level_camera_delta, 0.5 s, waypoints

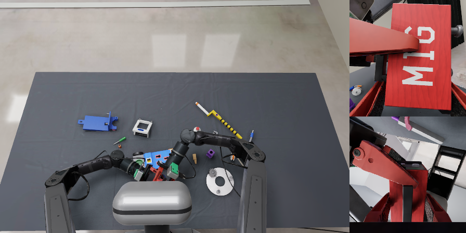R -39 1022 194, -50 35 -80, 84 40 -35, 52. L -49 1060 201, 86 -11 -50, -45 31 -84, 62. Camera 1208, 2 89 45, 100 -2 0

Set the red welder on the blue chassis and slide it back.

R504499498499498499459 L492502505500500500501
